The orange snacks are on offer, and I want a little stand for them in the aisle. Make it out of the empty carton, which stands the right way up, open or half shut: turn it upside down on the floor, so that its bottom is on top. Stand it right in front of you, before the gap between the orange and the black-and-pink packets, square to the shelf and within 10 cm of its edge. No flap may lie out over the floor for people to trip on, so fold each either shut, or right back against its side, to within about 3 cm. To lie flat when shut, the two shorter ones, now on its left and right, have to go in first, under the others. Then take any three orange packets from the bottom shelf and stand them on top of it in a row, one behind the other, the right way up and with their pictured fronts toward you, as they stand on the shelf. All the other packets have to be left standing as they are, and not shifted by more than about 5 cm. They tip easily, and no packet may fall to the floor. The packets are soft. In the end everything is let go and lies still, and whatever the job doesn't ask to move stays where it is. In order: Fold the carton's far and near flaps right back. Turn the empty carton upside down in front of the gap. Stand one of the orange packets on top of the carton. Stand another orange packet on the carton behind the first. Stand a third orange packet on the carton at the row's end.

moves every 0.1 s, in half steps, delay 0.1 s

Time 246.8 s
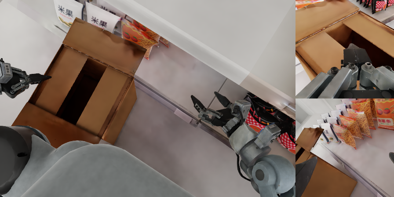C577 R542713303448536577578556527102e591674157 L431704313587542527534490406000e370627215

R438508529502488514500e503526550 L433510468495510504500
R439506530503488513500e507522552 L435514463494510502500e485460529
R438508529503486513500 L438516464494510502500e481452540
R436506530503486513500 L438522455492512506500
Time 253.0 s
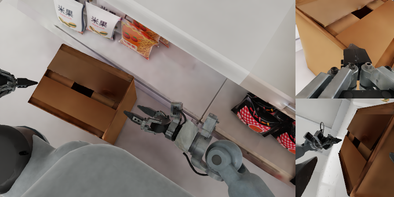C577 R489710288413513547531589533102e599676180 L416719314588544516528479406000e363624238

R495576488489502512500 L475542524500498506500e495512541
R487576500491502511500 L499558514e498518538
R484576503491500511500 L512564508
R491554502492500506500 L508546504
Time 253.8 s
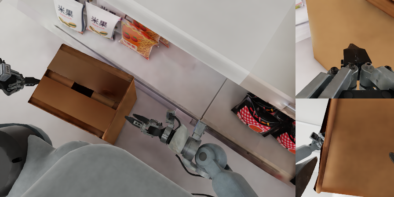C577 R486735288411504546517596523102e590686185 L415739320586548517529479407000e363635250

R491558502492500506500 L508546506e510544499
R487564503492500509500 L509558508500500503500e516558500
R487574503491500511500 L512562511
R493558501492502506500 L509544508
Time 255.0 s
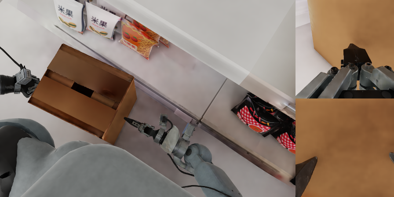C577 R482761290412498547504599512102e574697198 L420762323585550517530480407000e369655254

R496512501 L502514499498500501500
R496512501498498504500 L503514497
R497510500 L502510499
R498506501 L502506499e505510490
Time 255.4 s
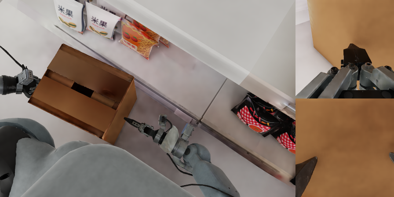C577 R481764290412497546502599511102e571698201 L420764324584551516530480407000e370657255

L500504497e504508489
R497496500
R497496500
R497498500
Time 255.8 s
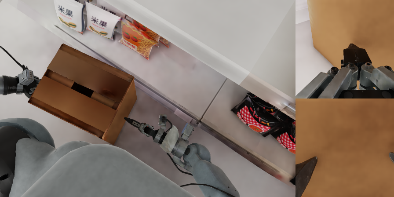C577 R481765290411497546502599510102e571698201 L420765324584551517531480407000e371659254

hold
hold
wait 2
R490500506 L515500493
R478500511 L528500487
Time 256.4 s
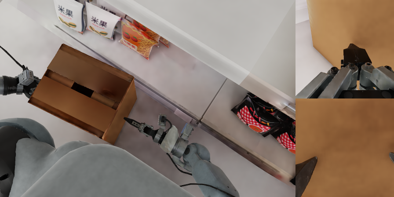C577 R481764290411497546502599510102e570698202 L421765323584551517531479407000e371659254

R478500511 L533498483
R487502506 L530498483
R484498506 L533498477
R480492507 L535498473
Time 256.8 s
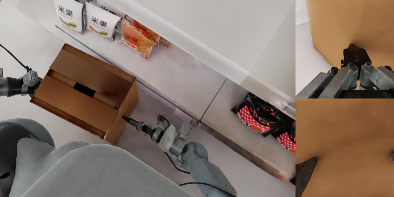C577 R479766291411498546503599510102e569698202 L424765323583552519533481408000e370657251

R478476508 L529486473497506497500e499496480
R477462507 L528472471497508497500e496488477
R475442505 L529452473498508494500
R476430502 L530438477499508493500
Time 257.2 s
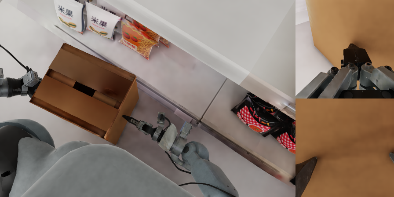C577 R480763292412499547504599509102e571698201 L424763323582554520535481408000e370655248

R472448500 L532456478499508493500
R472470500 L533476483499508493500
R472482498 L531488481499508493500
R473482499 L532488478499508493500
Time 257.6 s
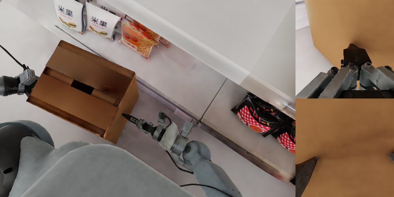C577 R480758292412499547504599510102e574696198 L424758322582554520535481408000e368651246

R473482499 L532488478499508493500
R473482499 L532488478499508493500
R473482499 L532488478499508493500
R473482499 L532488478499508493500
R468450490504496502500 L526456472499508493500
R463418484507492502500 L523424465499510493500
R462402483511490501500 L523410465499510493500
R466400484516490497500 L526408465499512493500
R471398491523490493500 L527410467499512493500
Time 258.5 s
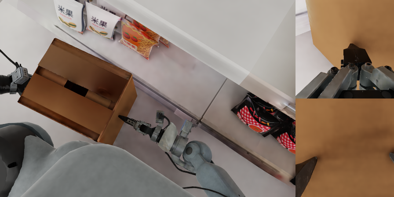C577 R478747289410499544506599514102e580693193 L422746320582554520534482408000e365642242

R474398494528492490500 L529410470499512493500
R477398498532492488500 L533410474499512493500
R480398501534492487500 L537412479498512491500
R485400507535494486500 L540416482498512491500
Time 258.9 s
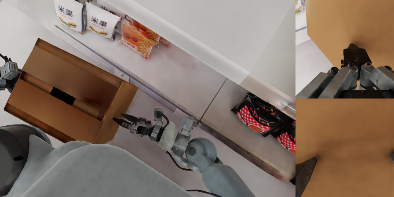C577 R477734287408501539514595529102e586689190 L421732320582553519533483407000e364633238

R487400509535494486500 L541418484499512493500
R490404513535492486500 L545422485499514493500
R493406514535492486500 L548424488499514493500
R494410515535494486500e515488508 L549430490498514491500
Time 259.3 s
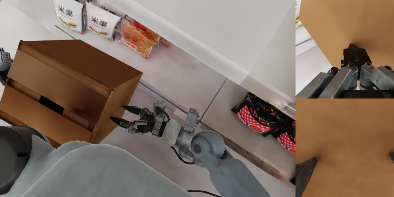C577 R478719289407508535526581552102e594684191 L423716322583553518531483406000e363626235

R494414515535494486500e512490508 L550436491498512491500
R497420515534494484500 L552442493499514493500e496472517
R497422515534492484500 L554444493499514493500e494472521
R497428515533494483500 L554452496498514494500
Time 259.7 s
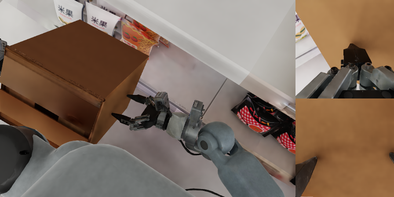C577 R481710292407514534535565568102e597680192 L426706325584552517529484406000e363622235

R497432515533494483500 L556454497499514493500
R499436514533494483500 L558456498498514491500
R499440514533492483500 L557460496498514491500
R500446513534494484500 L560466496499514493500
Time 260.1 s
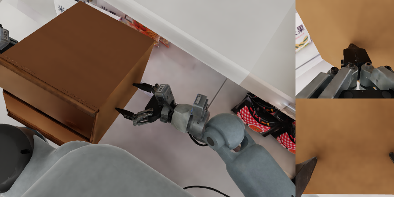C577 R485703297409523536542543580102e602675196 L430699330584551516527484405000e362620238

R502450512535496489500 L563468497499514493500
R505458509535496489500 L567474496499514493500
R506464508534496487500 L569478494499514490500
R508470504534496487500e505494488 L570484493499514490500
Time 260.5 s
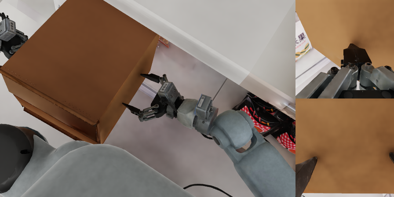C577 R492698302413528541546514588102e606671196 L436695334585551513524485404000e362621243

R508478501535496489500e503496482 L573492490499514493500
R510484497533496490500 L575498486499516493500
R513492494532496488500 L575502483499516493500
R512500490531496487500 L577508479499516493500
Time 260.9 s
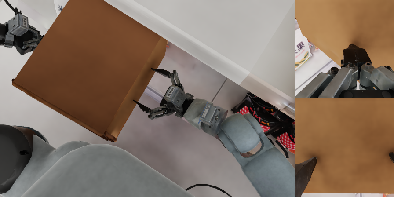C577 R499698305417530548547489588102e608668193 L443696337586550511521486403000e361622249

R514504486531496487500 L576512475501516492500
R516510481531496487500 L579514470501516492500
R516514479531496487500 L578516465501516492500
R518516474531496487500 L580514458501518492500
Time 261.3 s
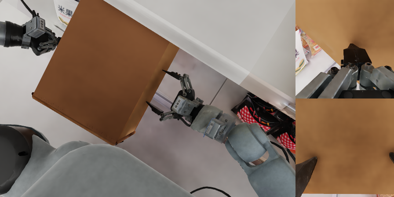C577 R508702306422529555543463582102e609665187 L452701338587549509517487402000e361623256

R518516469529496488500 L579514454499518493500
R517514462528496487500 L580510446501518492500
R516512457530496485500 L579508441501518492500
R514510449531496487500e492488447 L578506434501518492500
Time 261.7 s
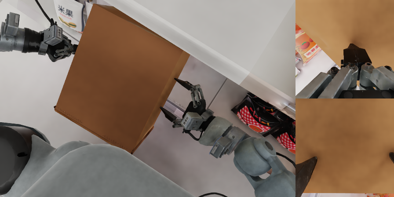C577 R519708302427528562535437569102e610660177 L463708333588548504511488401000e362624263

R515510443529496488500e490486445 L575504428501518492500
R515510440529496488500 L576502420499518490500
R516508439528496487500 L575498415501518489500
R499502456516496494500 L557490434499514490500e502506506
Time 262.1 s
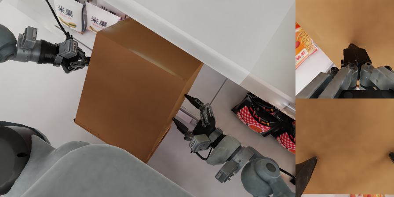C577 R528713292430523568525419553102e609655166 L472713324588547499505490401000e362624267

R495502454516496494500 L554490431499514490500e501508504
R499502440526494491500 L559494421502514490500
R497504450517496496500 L553490423499514490500
R497508453515498496500 L550492423498516491500
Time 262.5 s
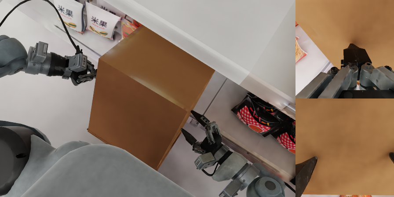C577 R533716283432520571516410540102e609650160 L478717316588547497501492400000e363624268

R498510442523496491500 L554498418499516490500
R494512447519496494500 L551496418499514490500
R494516450517496496500 L546500419498514491500
R496520443520494493500 L550504413499516490500
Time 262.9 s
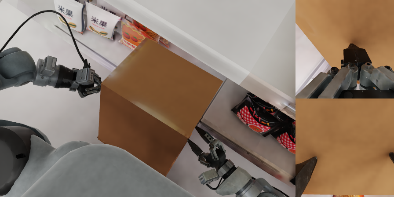C577 R537720273434515573508404527102e608648156 L482722307588546494496494400000e363624272

R495522444519492494500 L547506410497516490500
R496526449517492496500 L544508410497514490500
R496530449520494496500 L546510412498514488500e517516548
R494534450519494497500 L543512411497514490500e514530532
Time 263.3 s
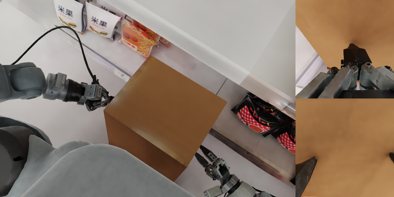C577 R542726262432511573499401514102e607648155 L487729296588546490491495401000e366626280

R491534452516492497500 L542516417497512490500
R490536454516492497500 L543518421498512488500
R486530462513494500500e480538498 L541512431497510490500
R486534465511492501500e477544501 L541512437497510490500
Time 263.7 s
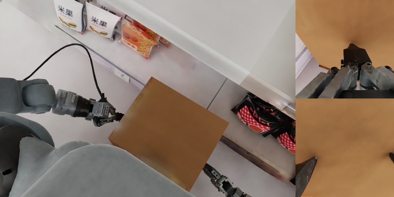C577 R547736252430508571491400503102e605652155 L492739284588545486486496401000e367636279

R491540468513492500500 L544518437498510488500
R487522485508496504500 L534504447497508490500
R482520491505494506500 L532502454495508491500
R481526490507492505500 L535508457497508490500
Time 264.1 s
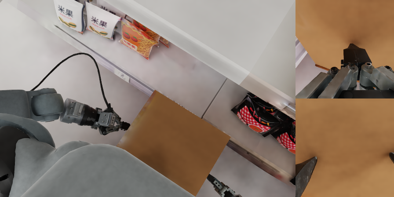C577 R550743246429507570489401498102e603658155 L495746279588545483482497402000e368646272

R481518496505494503500 L530502461497506490500
R477514504504494505500 L526498465497506490500
R475514505502494506500 L527498470497506490500
R475514508502494506500 L525498471495506491500
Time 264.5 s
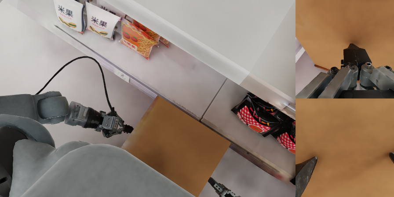C577 R551750243426506567488401496102e601663158 L497752277588544481480498402000e370654269

R474504506502494506500 L524488469495506491500
R474502509505496506500 L522486471497504490500
R472504508505494506500 L522486471497504490500
R471504509502494506500 L521490472498506491500
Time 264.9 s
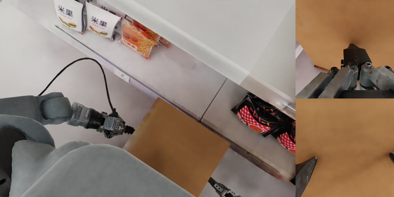C577 R552753243425506566488401496102e600666160 L497756276588544481479498402000e372657267

R472502510502496506500 L521488472498506491500
R471502509502496506500 L521488472495506491500
R471502509502496506500 L521488472495506491500
R472498510504496505500 L522482473497504490500
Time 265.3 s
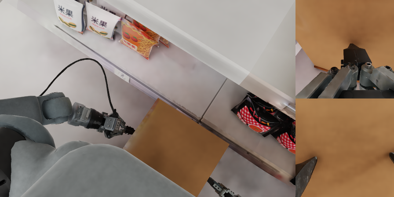C577 R552756243424506565488401496102e599669162 L497758276588544479478499403000e373659267

R469494510504496505500 L519482470496504493500
R468494509502498506500 L518480472496504493500
R468494509502498506500 L518480472496504493500
R468494509502498506500 L518480472496504493500
R467494507502498506500 L518480472496504493500
R467494507502496506500 L518480472495504494500
R467494507502496506500 L517480470495504494500
